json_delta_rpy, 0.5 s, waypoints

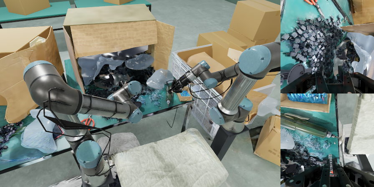R 344 -157 139, 17 69 -70, -98 18 -6, 10. L 415 182 190, 74 4 -67, 64 23 73, 43. Camera -512 412 1005, 70 -27 -66, -36 -93 0

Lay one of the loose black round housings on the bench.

{"right": {"position": {"x": -0.1, "y": 0.0, "z": -0.1}, "rotation": {"roll": 0.0, "pitch": 0.1, "yaw": 0.0}, "grip": 0.00}, "left": {"position": {"x": 219.3, "y": -3.5, "z": -51.8}, "rotation": {"roll": 6.9, "pitch": -3.5, "yaw": 0.3}}}
